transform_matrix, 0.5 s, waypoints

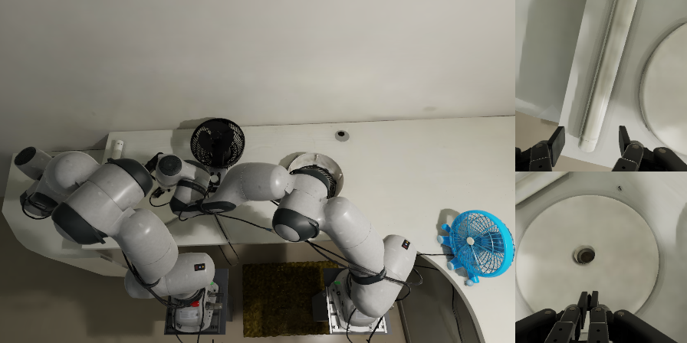R 380 441 148, 21 34 -92, 81 -59 -3, 9. L 321 754 164, 0 0 -100, 28 -96 0, 62. Camera -136 37 1275, 46 2 -89, 0 -100 -2
right matrix: 0.550 0.809 0.208 0.380 0.734 -0.587 0.340 0.441 0.397 -0.035 -0.917 0.148; gripper: 0.009
left matrix: 0.959 0.284 -0.002 0.321 0.284 -0.959 -0.001 0.754 -0.002 0.000 -1.000 0.164; gripper: 0.062

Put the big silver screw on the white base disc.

right matrix: 0.399 0.898 0.188 0.377 0.815 -0.441 0.377 0.460 0.421 0.002 -0.907 0.059; gripper: 0.000
left matrix: 0.959 0.284 -0.003 0.321 0.284 -0.959 -0.001 0.754 -0.003 0.000 -1.000 0.164
